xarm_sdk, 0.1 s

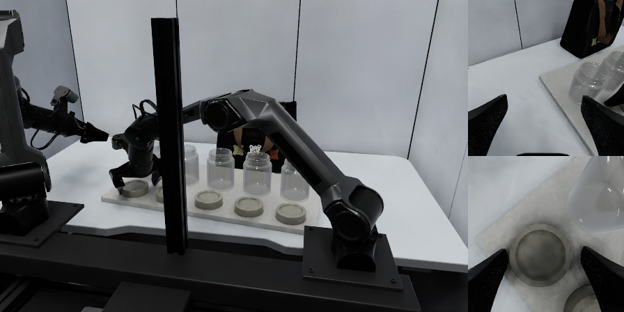R 282 206 35, 38 34 -86, 68 -73 1, 89. L 358 349 149, 72 -55 -43, -60 -80 1, 93. Camera -576 -188 487, 92 14 -38, 16 -99 1
right.set_servo_cartesian([282.1, 206.4, 35.3, 179.2, -30.8, 43.2])
right.set_gripper_position(756)
left.set_servo_cartesian([358.1, 349.1, 148.6, 178.0, -64.3, -35.1])
left.set_gripper_position(793)

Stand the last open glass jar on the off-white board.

right.set_servo_cartesian([273.8, 195.0, 79.5, 180.0, -30.5, 42.3])
right.set_gripper_position(755)
left.set_servo_cartesian([358.4, 349.2, 148.6, 177.9, -64.3, -34.9])
left.set_gripper_position(794)
